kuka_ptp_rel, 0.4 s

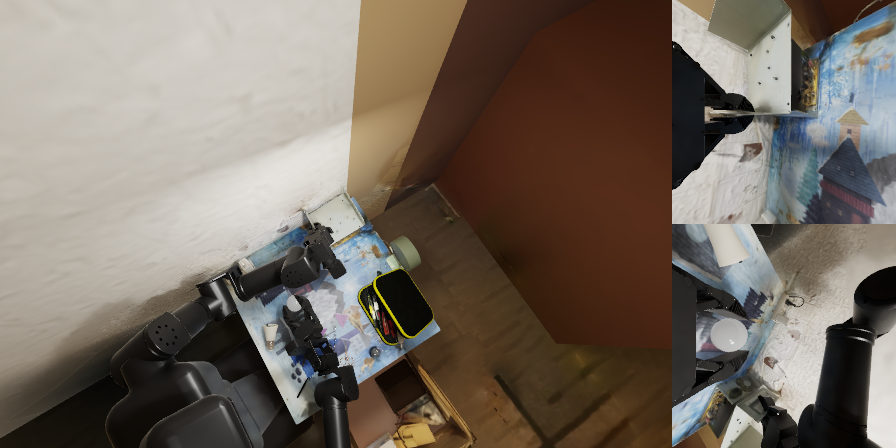R joints -29 -22 72 -82 3 -15 21, 307 191 89, 6 96 -27, 88 8 46, 54. L joints -26 16 -15 -90 -108 2 -101, 518 351 137, 19 56 -81, -98 10 -16, 3. Camera 371 19 1380, 17 23 -96, 81 -58 0

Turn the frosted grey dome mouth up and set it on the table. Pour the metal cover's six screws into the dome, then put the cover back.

R: PTP_REL {A1 -4.70, A2 -5.05, A3 2.00, A4 -4.76, A5 26.42, A6 -5.59, A7 -14.65}
R: GRIP(46.6)
L: PTP_REL {A1 8.12, A2 1.41, A3 0.85, A4 -10.02, A5 -1.70, A6 4.98, A7 4.49}
L: GRIP(0.0)
